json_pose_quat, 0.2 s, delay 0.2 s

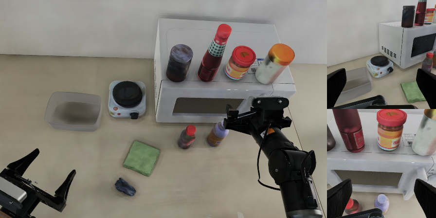R 312 -302 314, 85 0 -53, 1 -100 2, 91. L 187 193 255, 87 -48 -13, -49 -87 -5, 99. Camera 0 -4 881, 48 -11 -87, -5 -99 10
{"right": {"position": [0.312, -0.302, 0.314], "rotation": [0.004, 0.875, 0.009, 0.485], "gripper": 0.091}, "left": {"position": [0.187, 0.193, 0.255], "rotation": [0.150, 0.722, -0.205, 0.643], "gripper": 0.099}}

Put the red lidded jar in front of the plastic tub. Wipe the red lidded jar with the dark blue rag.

{"right": {"position": [0.364, -0.313, 0.350], "rotation": [-0.001, 0.902, 0.009, 0.432], "gripper": 0.082}, "left": {"position": [0.192, 0.156, 0.223], "rotation": [0.180, 0.727, -0.267, 0.607]}}
